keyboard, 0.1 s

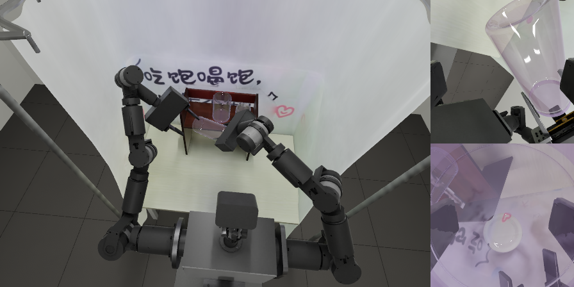R 43 792 588, -37 79 48, -54 24 -81, 67. L -91 784 623, 68 73 -5, 68 -60 42, 85. Camera 1310, 2 83 56, 100 -2 0

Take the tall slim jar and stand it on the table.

R> d10 f19 w1 q5 l6 x11 L> d3 f11 s10 i1 e3 j5
